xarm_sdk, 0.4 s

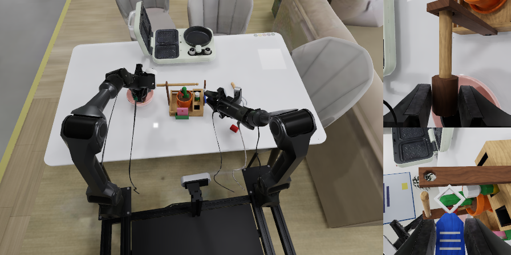R 383 -103 141, 72 65 -25, -22 -13 -97, 24. L 462 157 148, 52 -31 -80, -82 7 -56, 24. Camera -188 3 885, 50 -3 -87, -7 -100 -1
right.set_servo_cartesian([383.2, -103.1, 140.8, -104.6, 3.0, -48.8])
right.set_gripper_position(247)
left.set_servo_cartesian([462.4, 156.8, 147.9, -144.7, -12.5, -103.7])
left.set_gripper_position(242)

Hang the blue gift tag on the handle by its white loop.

right.set_servo_cartesian([395.3, -96.0, 171.1, -97.5, 5.9, -49.8])
right.set_gripper_position(138)
left.set_servo_cartesian([462.4, 156.8, 147.8, -144.7, -12.4, -103.8])
left.set_gripper_position(128)
